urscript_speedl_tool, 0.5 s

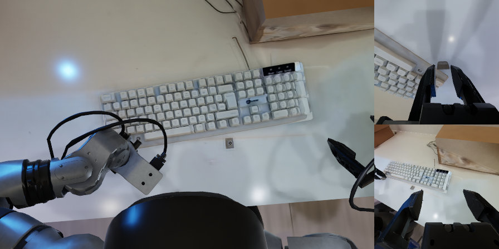R 274 520 85, -41 59 70, 89 6 46, 80. L -126 671 57, 0 100 0, -64 0 -77, 29. Camera 689, 0 98 19, 100 0 0

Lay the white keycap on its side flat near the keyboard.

speedl(in_tool([0.000, 0.000, 0.000, 0.00, 0.00, 0.00]), a=5) # right
rq_move(0) # right
speedl(in_tool([0.000, 0.001, 0.000, 0.00, -0.01, 0.00]), a=5) # left
rq_move(210) # left
